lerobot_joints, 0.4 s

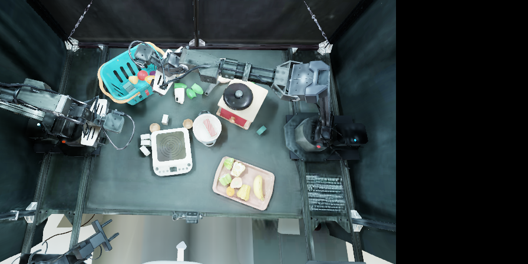R joints -15 30 -27 -1 49 2, 152 144 180, 17 58 -80, -96 28 -1, 34. L joints -10 -42 50 0 66 -1, -32 283 151, -4 -25 -97, 99 -16 0, 63. Camera -234 -28 876, 27 2 -96, 2 -100 -1
{"right_j1.pos": -14.7, "right_j2.pos": 29.6, "right_j3.pos": -26.9, "right_j4.pos": -1.3, "right_j5.pos": 49.1, "right_j6.pos": 2.4, "right_grip.pos": 54, "left_j1.pos": -10.0, "left_j2.pos": -41.6, "left_j3.pos": 50.5, "left_j4.pos": 0.4, "left_j5.pos": 65.8, "left_j6.pos": -1.5, "left_grip.pos": 100}

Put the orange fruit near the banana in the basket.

{"right_j1.pos": -17.5, "right_j2.pos": 38.1, "right_j3.pos": -39.3, "right_j4.pos": 0.5, "right_j5.pos": 46.5, "right_j6.pos": 0.0, "right_grip.pos": 0, "left_j1.pos": -10.0, "left_j2.pos": -41.6, "left_j3.pos": 50.5, "left_j4.pos": 0.4, "left_j5.pos": 65.8, "left_j6.pos": -1.5, "left_grip.pos": 100}
